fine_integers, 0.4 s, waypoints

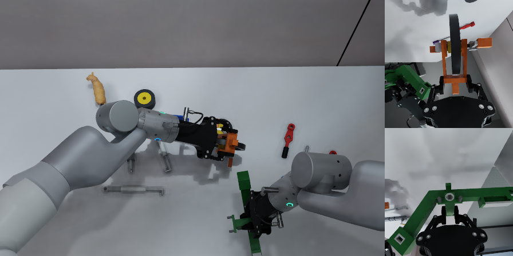R 349 -33 124, -9 37 -93, -99 -11 5, 16. L 511 7 165, 3 -85 -52, 93 -16 32, 44. Camera 110 81 1052, 44 0 -90, 1 -100 0
34894,-3298,12390,-21437,19326,4656,1593,51063,748,16518,18016,12595,-6636,4362

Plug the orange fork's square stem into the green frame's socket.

32398,-3499,13253,-24728,16451,5264,0,47555,2406,15357,21207,11715,-6041,0
